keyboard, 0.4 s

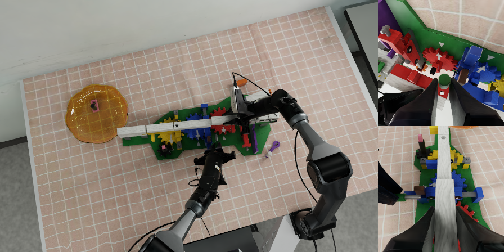R 137 1053 305, -71 70 -8, -10 1 99, 26. L 102 1075 209, 19 66 73, -92 38 -10, 14. Camera 1180, 0 97 26, 100 0 0

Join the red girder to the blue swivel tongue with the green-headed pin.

R> f7 x26 L> x14
